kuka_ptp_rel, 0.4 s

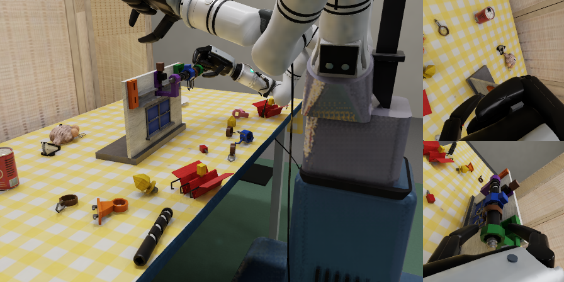R joints 31 -117 -157 20 68 94 59, 424 -149 201, 19 95 -24, 67 5 74, 41, tips -7 69 134, -6 131 141, -14 89 85, -32 88 81, -51 93 79. L joints 1 -63 -26 -131 95 71 63, 364 265 338, 66 -14 -73, 66 -36 66, 32, tips 13 68 134, 15 123 141, 20 86 84, 37 87 77, 55 94 72. Camera -49 878 391, 36 -86 -35, -92 -39 0

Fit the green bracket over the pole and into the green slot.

R: PTP_REL {A1 -1.58, A2 2.06, A3 -0.32, A4 -0.09, A5 -0.30, A6 1.50, A7 1.78}
R: GRIP(47.7)
L: GRIP(33.4)
